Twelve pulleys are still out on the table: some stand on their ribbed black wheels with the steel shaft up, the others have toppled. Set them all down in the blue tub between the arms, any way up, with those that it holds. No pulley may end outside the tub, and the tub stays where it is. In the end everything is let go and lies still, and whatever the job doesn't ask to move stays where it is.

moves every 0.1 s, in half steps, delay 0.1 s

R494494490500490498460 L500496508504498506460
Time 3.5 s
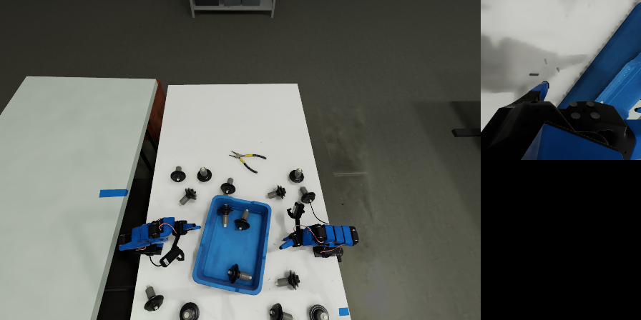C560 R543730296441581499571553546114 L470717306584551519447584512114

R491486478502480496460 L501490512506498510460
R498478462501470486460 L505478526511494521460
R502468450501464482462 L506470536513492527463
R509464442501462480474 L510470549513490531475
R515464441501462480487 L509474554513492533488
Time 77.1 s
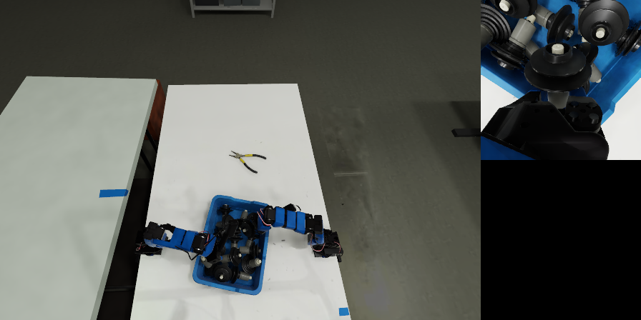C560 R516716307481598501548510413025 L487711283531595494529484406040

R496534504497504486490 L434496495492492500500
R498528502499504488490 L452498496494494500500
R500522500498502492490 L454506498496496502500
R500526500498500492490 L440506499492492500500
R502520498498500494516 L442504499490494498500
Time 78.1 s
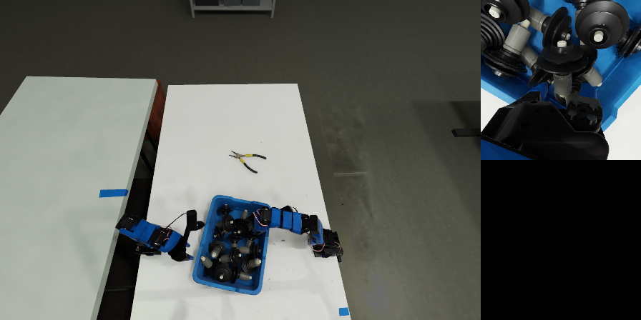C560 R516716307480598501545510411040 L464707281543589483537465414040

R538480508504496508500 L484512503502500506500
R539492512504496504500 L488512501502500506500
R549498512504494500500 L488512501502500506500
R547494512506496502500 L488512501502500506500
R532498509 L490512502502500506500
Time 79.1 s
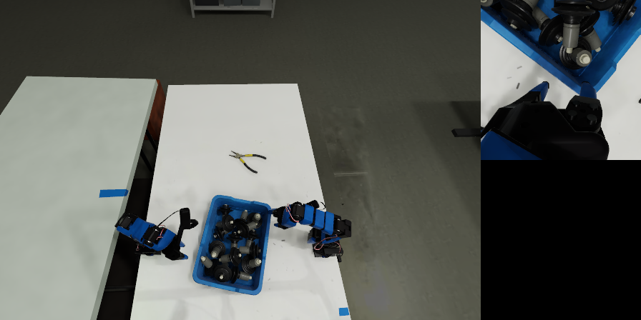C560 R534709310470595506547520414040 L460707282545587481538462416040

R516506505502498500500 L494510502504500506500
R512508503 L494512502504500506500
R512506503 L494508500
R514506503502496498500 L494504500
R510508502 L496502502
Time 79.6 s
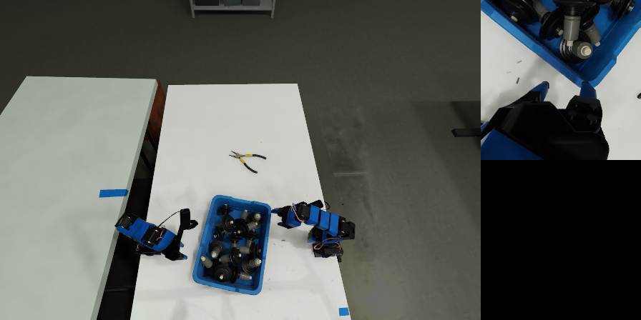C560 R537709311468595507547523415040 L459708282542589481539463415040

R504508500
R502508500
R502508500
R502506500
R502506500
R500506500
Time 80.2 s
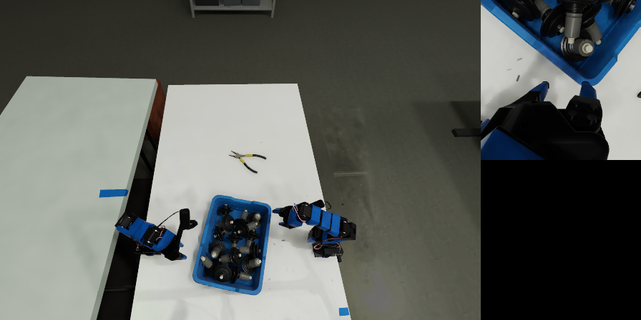C560 R538709311468595508548523415040 L459708282542589481539464415040

hold
hold
hold
hold
hold
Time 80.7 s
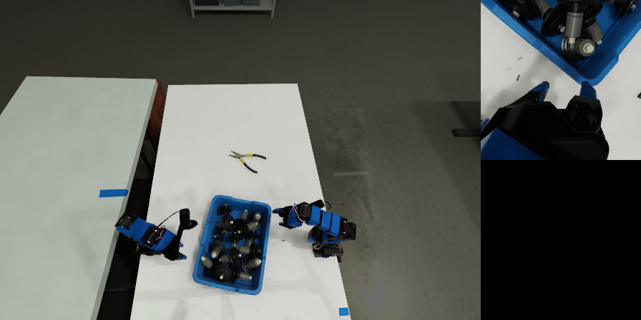C560 R538710311469595507549523416040 L459708282542589481539464415040

hold
hold
hold
hold
hold
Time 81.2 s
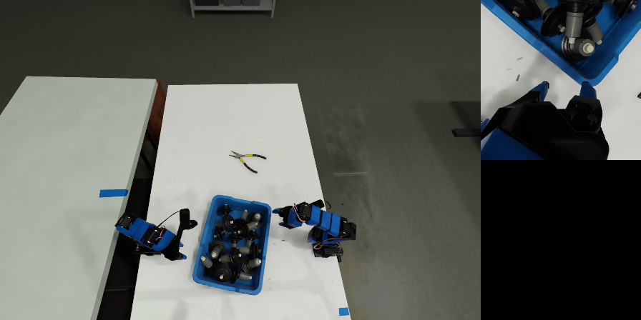C560 R538710311469595507548523416040 L459708282542589481539464415040

hold
hold
hold
hold
hold
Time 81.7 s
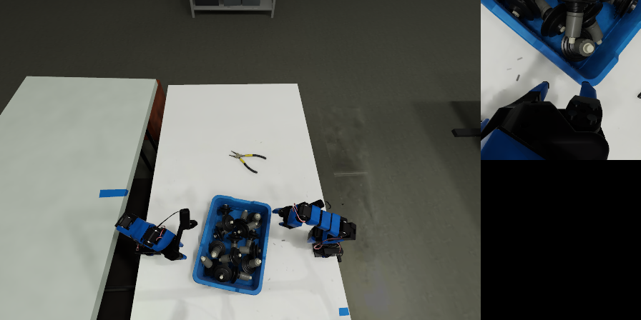C560 R538710311469595507549523416040 L459708282542589481539464415040

done
